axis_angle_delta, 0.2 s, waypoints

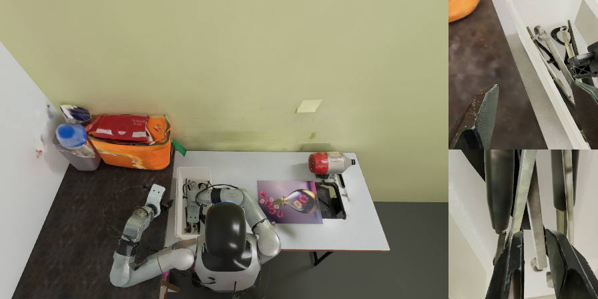R 246 143 70, 20 12 -97, 4 99 13, 17. L 219 253 204, 70 -23 -68, -33 -94 -2, 59. Camera -152 21 1124, 56 -1 -83, 0 -100 1

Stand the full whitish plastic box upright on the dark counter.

right position: -0.3 -0.1 1.7; rotation: -0.07 0.91 -0.40 0.8; gripper: 1.7
left position: 0.5 -0.3 -0.6; rotation: 0.35 0.92 0.15 0.6; gripper: 5.7
